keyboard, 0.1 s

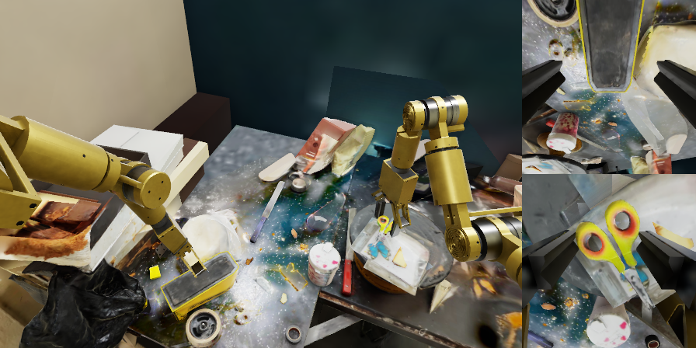R 371 703 572, 13 99 4, 31 -1 -95, 62. L -166 712 449, 21 97 15, -58 0 81, 89. Camera 879, 0 66 75, 100 0 0

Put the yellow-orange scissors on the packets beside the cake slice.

R> d1 f1 s1 x11 L> z2
